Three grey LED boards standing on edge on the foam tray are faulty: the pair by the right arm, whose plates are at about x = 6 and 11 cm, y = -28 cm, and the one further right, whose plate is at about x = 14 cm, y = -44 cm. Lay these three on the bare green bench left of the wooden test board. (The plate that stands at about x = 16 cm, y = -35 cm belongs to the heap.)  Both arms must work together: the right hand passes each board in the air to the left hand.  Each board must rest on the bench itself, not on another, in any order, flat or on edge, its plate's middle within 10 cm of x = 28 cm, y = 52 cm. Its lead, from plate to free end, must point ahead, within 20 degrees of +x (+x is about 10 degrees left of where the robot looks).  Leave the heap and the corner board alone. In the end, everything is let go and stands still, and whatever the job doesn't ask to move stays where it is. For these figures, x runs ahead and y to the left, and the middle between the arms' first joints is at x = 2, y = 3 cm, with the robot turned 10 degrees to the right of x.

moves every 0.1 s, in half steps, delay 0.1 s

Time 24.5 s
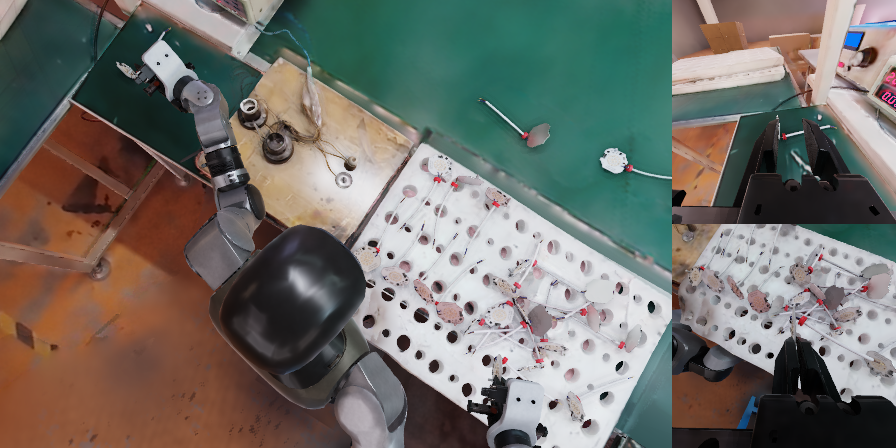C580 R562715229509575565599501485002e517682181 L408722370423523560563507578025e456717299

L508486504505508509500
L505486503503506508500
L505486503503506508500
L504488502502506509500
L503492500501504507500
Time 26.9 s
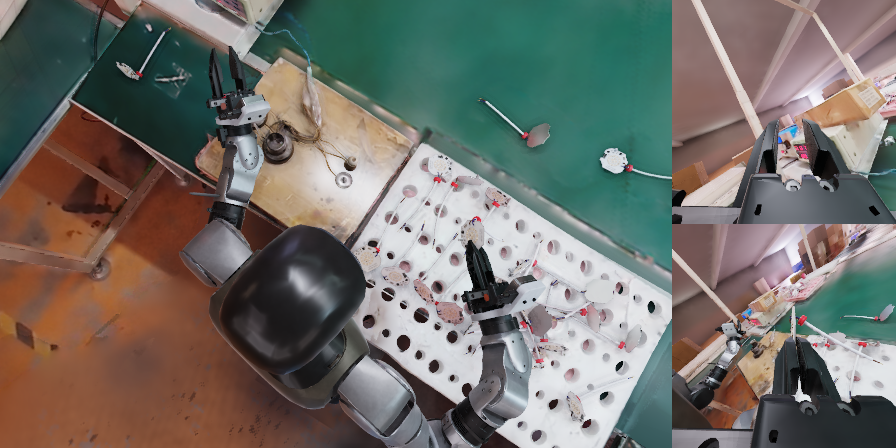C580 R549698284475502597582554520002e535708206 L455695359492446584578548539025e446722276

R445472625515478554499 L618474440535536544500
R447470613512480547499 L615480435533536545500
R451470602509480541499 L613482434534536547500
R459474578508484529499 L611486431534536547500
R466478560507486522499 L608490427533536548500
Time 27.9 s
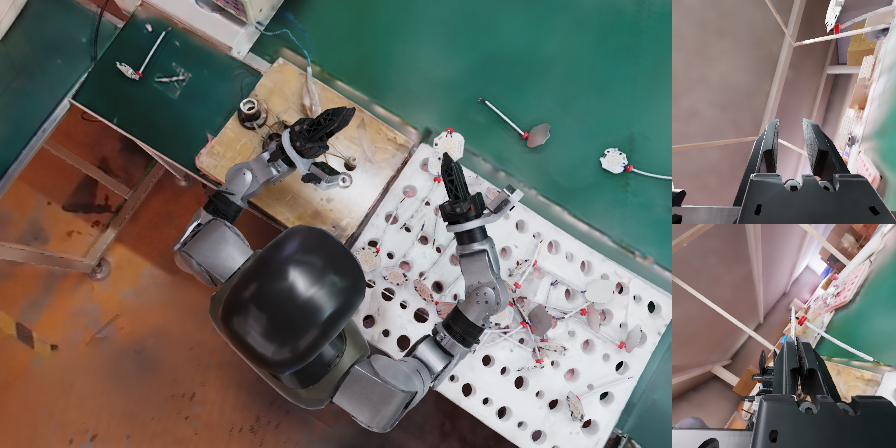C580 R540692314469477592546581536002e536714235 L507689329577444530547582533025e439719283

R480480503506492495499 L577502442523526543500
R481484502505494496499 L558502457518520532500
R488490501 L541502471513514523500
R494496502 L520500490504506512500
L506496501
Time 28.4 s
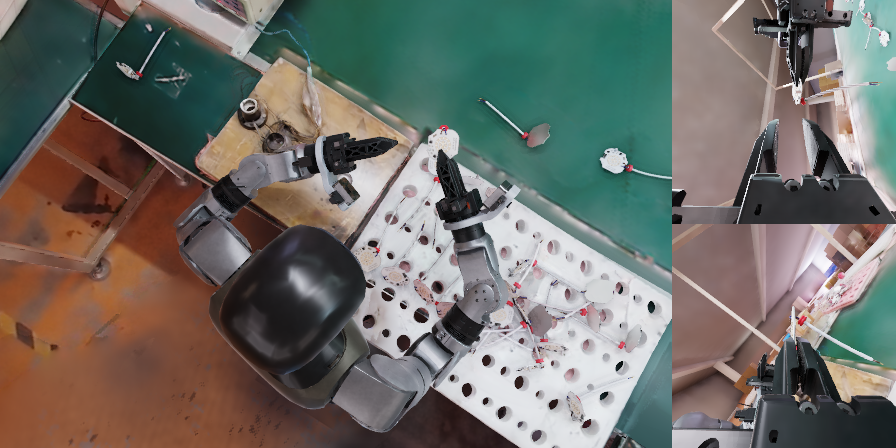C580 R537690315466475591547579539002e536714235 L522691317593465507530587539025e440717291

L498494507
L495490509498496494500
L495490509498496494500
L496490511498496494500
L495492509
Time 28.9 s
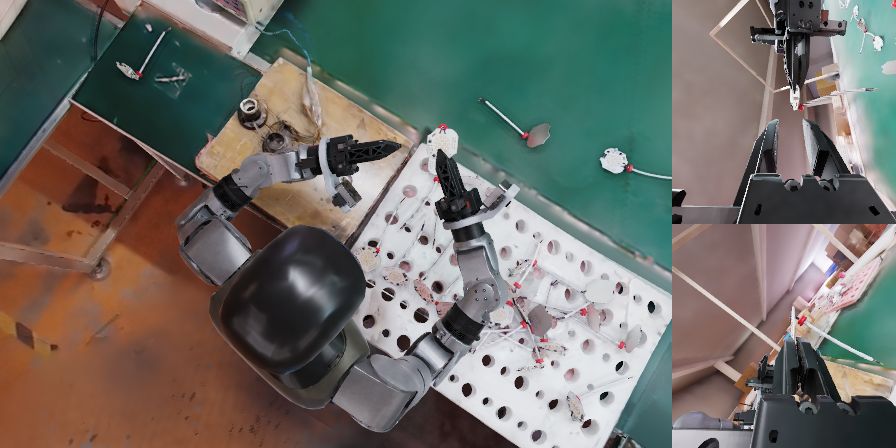C580 R537690315466475591546579539002e536714236 L523691316594467506528587539025e441717291

L496494508
L497494505
L498496501
hold
hold
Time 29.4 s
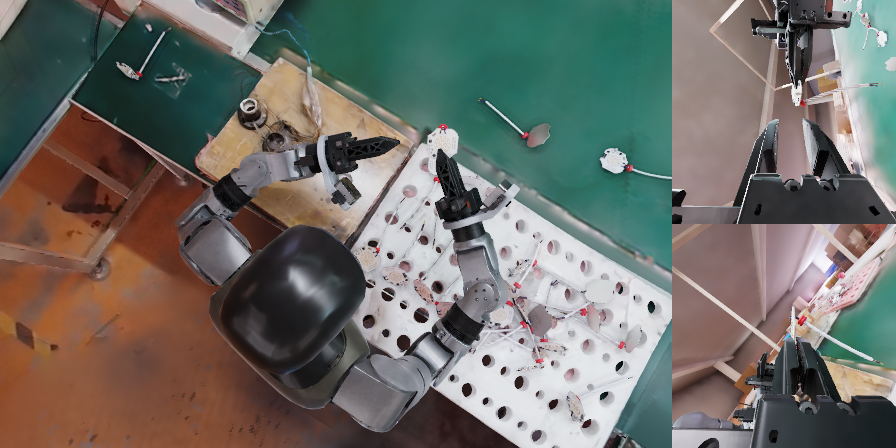C580 R537690315466475591547579539002e536714236 L522690317594465508529587539025e441717292

hold
L515502503503506495500
L529504508506512488500
L546510510506516485500
L548516506506516488500
L544516504505514491500
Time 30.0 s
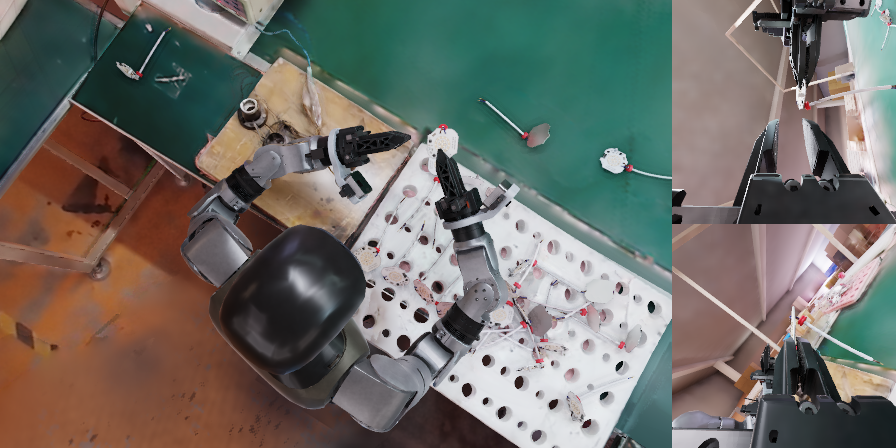C580 R537690315466475591547579539002e536714236 L527689319590456501540583539025e447717295

L535516503505512493500
L528510501503508498500
L523504497
L519498495
L518496496
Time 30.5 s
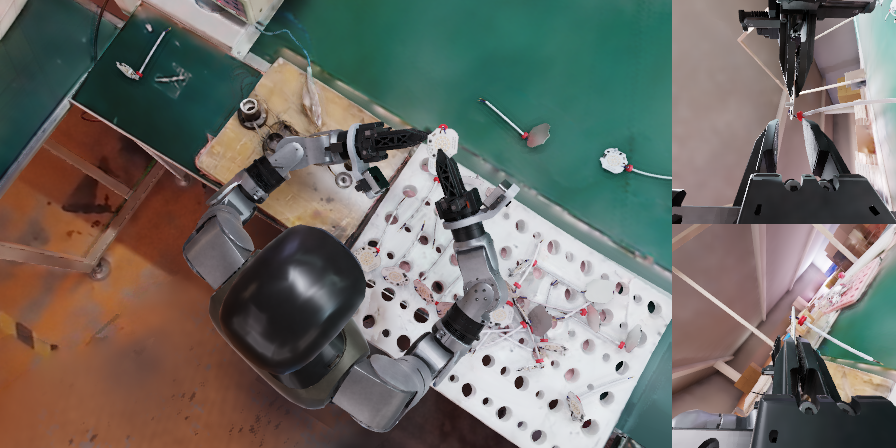C580 R537690315466475591547579539002e536714236 L533689319587451494547580538025e454716299

L519496498
L519498498
L519498498
L514500499
L509500498
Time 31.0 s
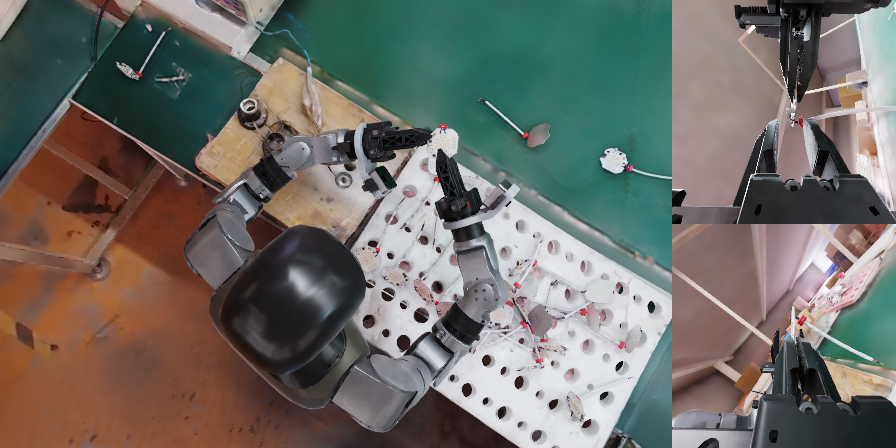C580 R537690315466475591547579539002e536714236 L536688319587451494547580538025e456716300

L506502498
L506502498502500503475
L506502498501500502475
L506502498501500502488
L503500498
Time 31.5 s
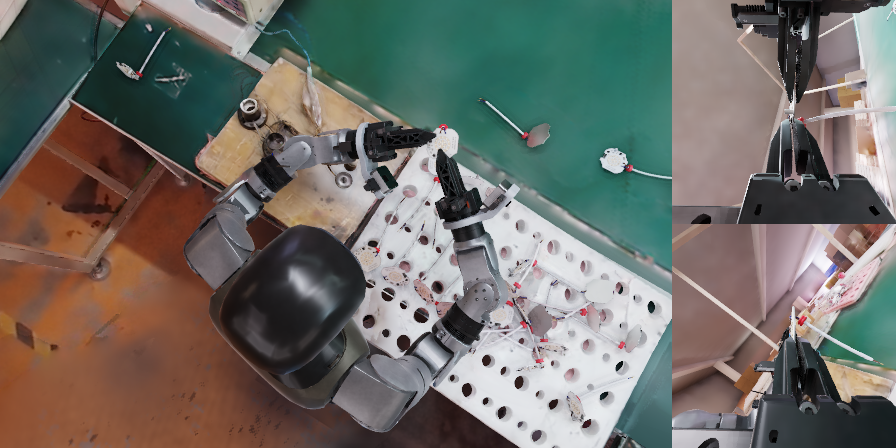C580 R537690315466475591547579539002e536714236 L536688319587452494547580538001e456716300

L503500498
hold
hold
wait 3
R499500498499498498530
R499500498499500498530
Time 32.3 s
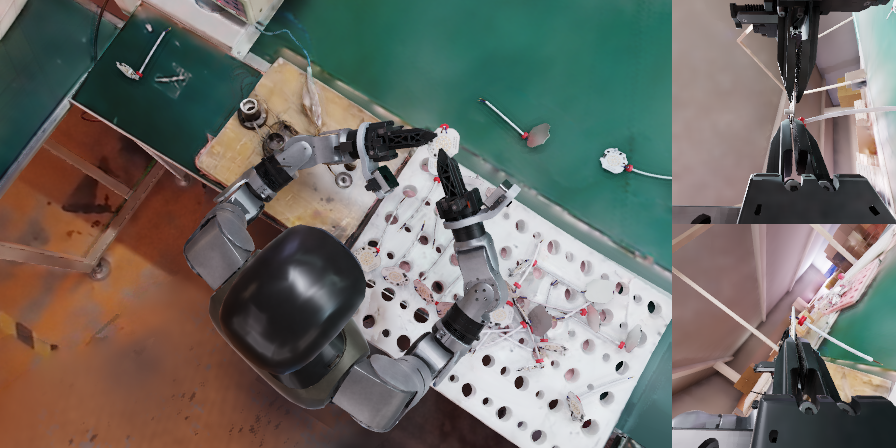C580 R537690315466475591547579539006e536714236 L537688319588452494546580538001e457716300

R502498499500500500521
R504498499 L497498505
R504500499 L498496504
R504500499 L498498504
L497498502
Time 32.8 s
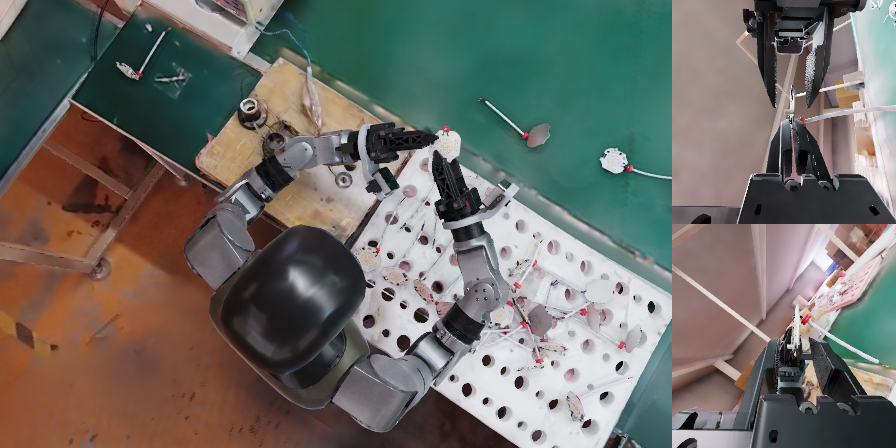C580 R537690315465476590547579539031e536714235 L537689318588453494546580538002e456716300

R511506479500502500506 L477498513495494494499
R518512455500502500506 L457500523490488487499
R537528425490500485500 L423498541479478476499
R549536408482498471500 L398492552471472467499
R566548400473498455500 L383488559467468462499
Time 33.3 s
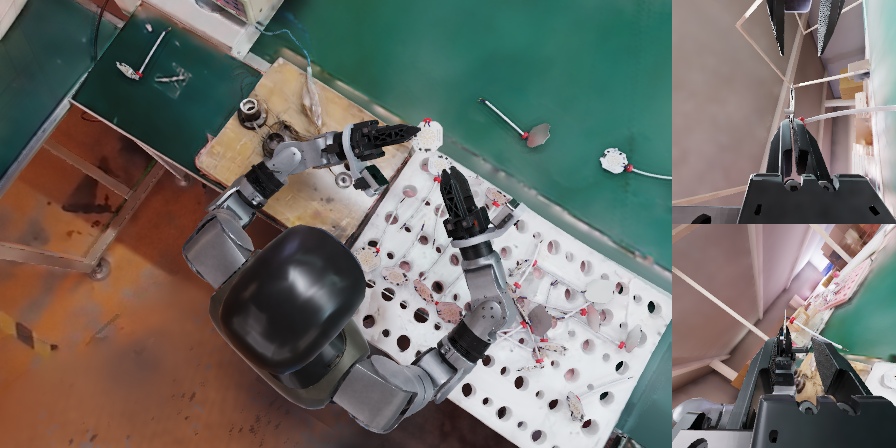C580 R542694306465481592551578536036e538712228 L528690323584446506549580536002e452718296

R570552402469498448500 L380486561469468461499
R579556403464498444500 L379488562469466461499
R582554400460500443500 L377492561468466459499
R586550396459500441500 L377498561466466460499
R588542395459500441500 L376502559466466460499
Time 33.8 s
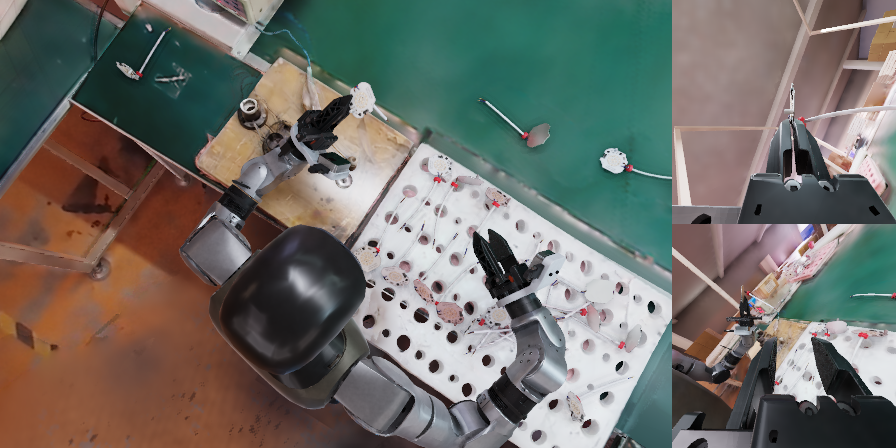C580 R557705284462520590577560520036e547698211 L503688337560431540561572532002e444720284

R592536394457500439500 L376506559466466460499
R593532391456498441500 L375508558467466458499
R593526389453498440500 L377514557467464458499
R595522385453498440500 L375520555464464457499
R592518381451496442500 L377528554462464458499
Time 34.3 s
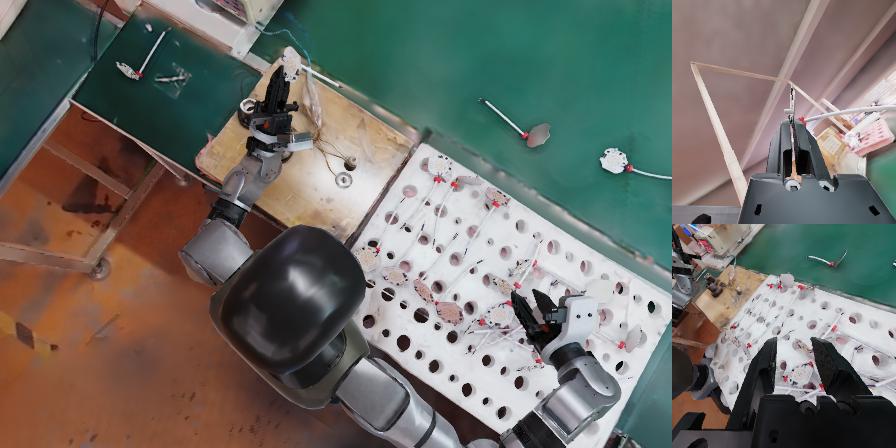C580 R574712260476561575596527509036e548683202 L476690350523431569573559535002e443721278

R594514380453494443500 L377532554461464457499
R586514376451492447500 L380540548463462456499
R581518370452492452500 L382544544463462456499
R570520366451492457500 L388552535463462456499
R566522364451492460500e496478495 L390558528464460457499
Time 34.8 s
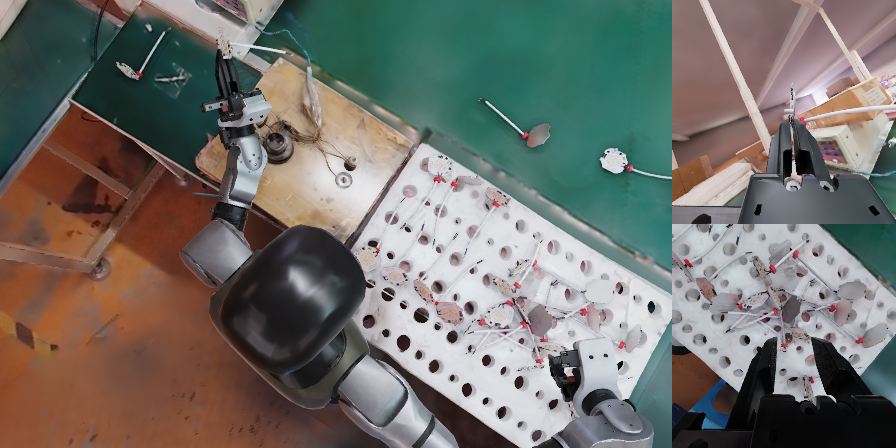C580 R590718235498588548599495513036e547676199 L449697360478452585579543544002e448722276

R558520373453492466500e500482500 L394566520465460456499
R551518384458492469500 L397570515465460456499
R537518405468496479500 L401576507465460456499
R528512422472498484500 L404580501465460456499
R516508452483500491500 L413576500469464461499
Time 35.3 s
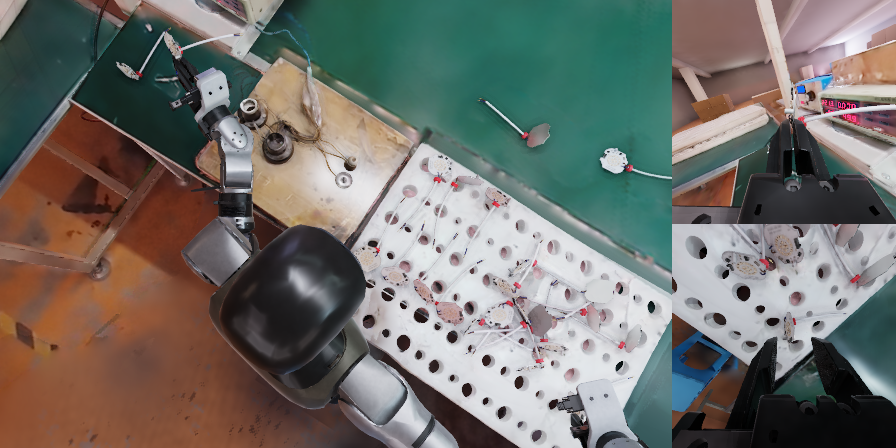C580 R600722213515596523595480524036e547674199 L427710364440487579575527561002e455723281

R508504468489502496500 L419570498470466465499
R505500481495504497500 L439554497477474475499
R504498482494504499500 L455540497482482481499
R503496485494504499500 L477522500491492492499
R504496486496504498500 L491506502
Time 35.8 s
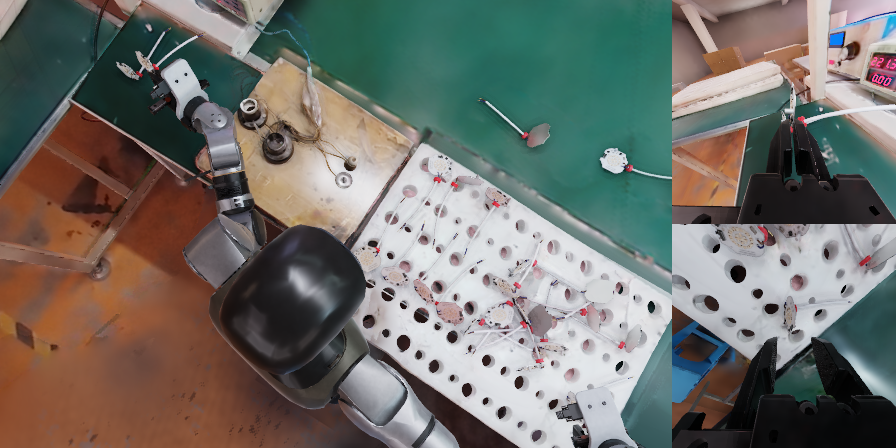C580 R601723210517597519594479526036e547675199 L412723364425516564566522572002e457721289

R502500486494504499500
R504496492 L504492505
R503496498 L505492503
R503496500 L504492505
L504494505
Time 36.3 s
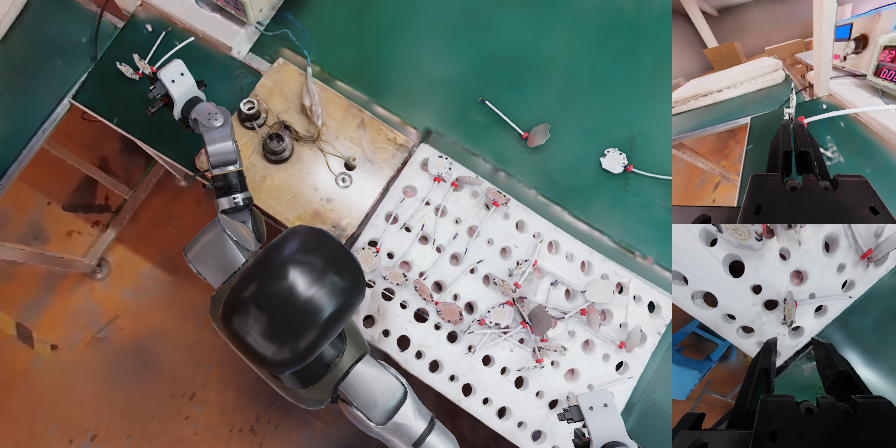C580 R601723209517597517594479525036e547675199 L411724363424518563565522573002e457721290

L502496503
hold
hold
hold
L498506494496494495499
L496514488493490491499
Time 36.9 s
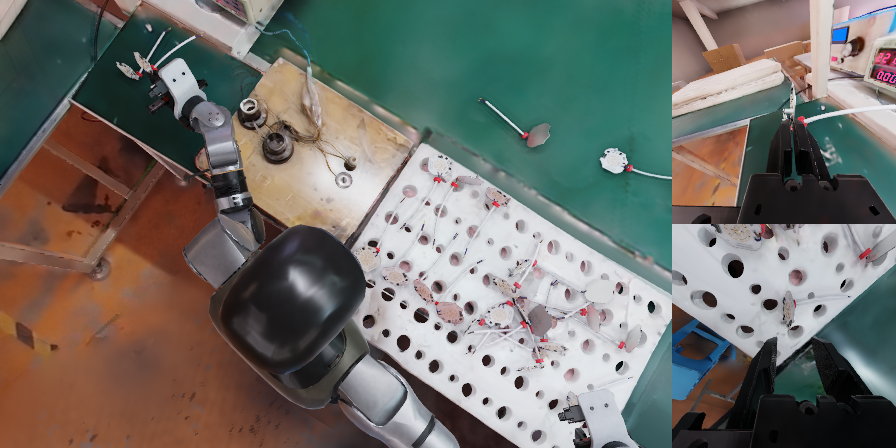C580 R601723209517597516594479525036e547675199 L412723364424517563566522572002e457721290

L490524477486482483499
L485530471484478477499
R501510507506504501500 L485536468482476474499
R501518514508510501500 L485536468482476474499
R503532520510512503500 L486534470484478477499
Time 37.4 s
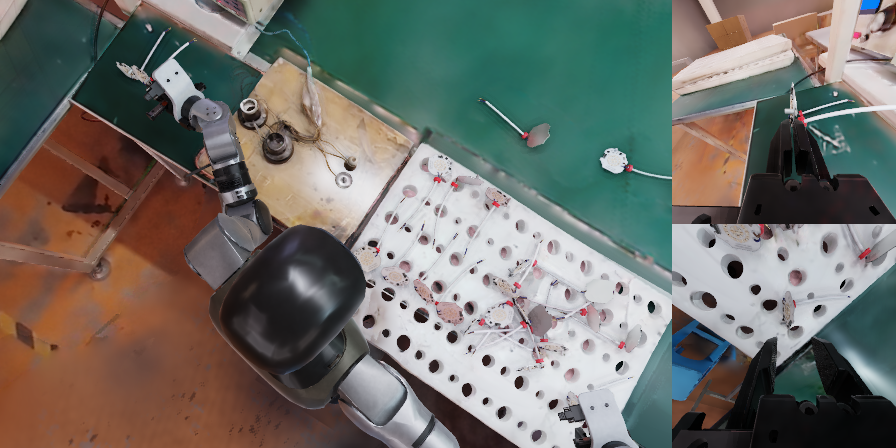C580 R601723209518597517595478524036e547675199 L410728359420533550558521578002e459720293

R502540519507510502500 L489532473485480478499
R501540514505506503500 L493528478486484483499
R500534503 L495526484489488486499
R501526504 L499526488491492489499
R499522498 L499522493495496491499
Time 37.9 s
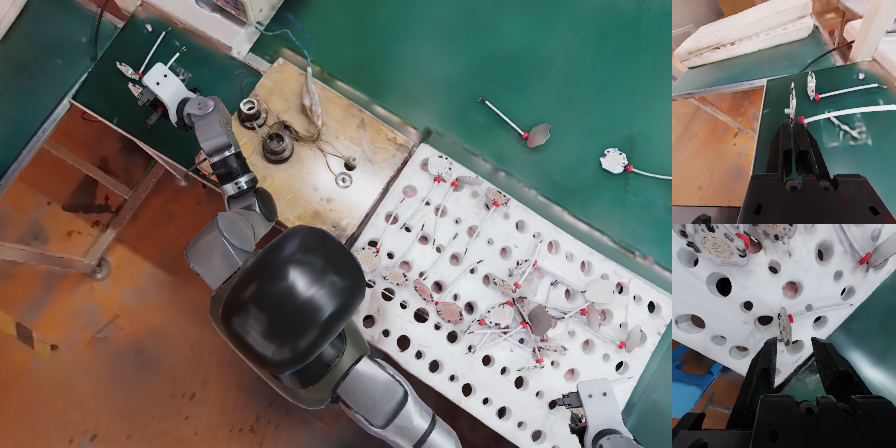C580 R603729213518596521596478518036e548679201 L407733354419547536550522584002e461718297

R498518501 L502520496497496492499
R498516501 L503516498498498494499
R498516504 L503516498496496495499
R498516504 L502512499496496495499
R498516504 L502514499498498494499
